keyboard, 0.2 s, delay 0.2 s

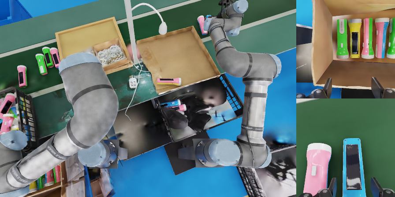R 512 895 992, -11 83 55, 99 5 11, 57. L -571 810 -11, 6 100 3, -94 7 -34, 64. Camera 954, -1 94 35, 100 1 0

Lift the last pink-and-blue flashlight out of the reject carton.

R> a29 r24 s12 e2 j1 L> x1
